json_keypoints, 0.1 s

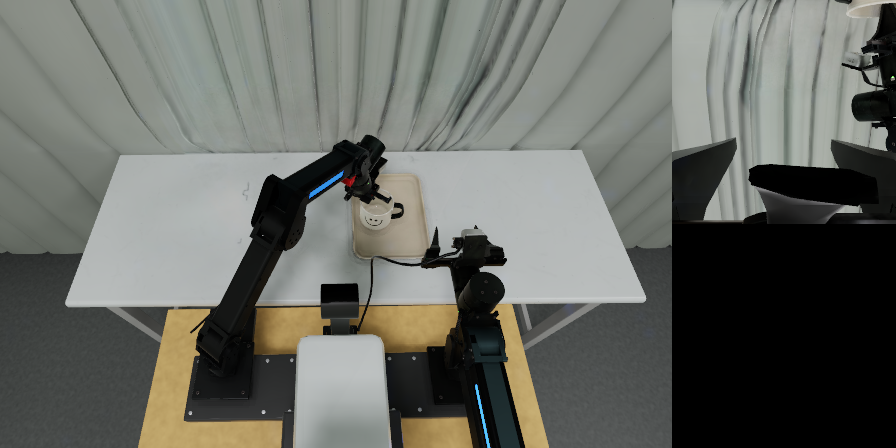R 249 -251 254, 100 2 -6, -2 100 1, 84. L 459 -62 90, 24 -18 -95, 58 82 -1, 5. Camera -188 -3 1000, 52 2 -85, 1 -100 -1
{"right": {"points": [129.6, -253.4, 260.6, 250.6, -302.6, 253.6, 248.2, -198.6, 254.2]}, "left": {"points": [430.5, -41.1, 204.3, 466.7, -52.1, 89.8, 452.2, -72.6, 89.9]}}

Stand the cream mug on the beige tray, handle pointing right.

{"left": {"points": [430.8, -41.5, 195.3, 465.6, -54.5, 80.7, 454.1, -70.8, 80.8]}}
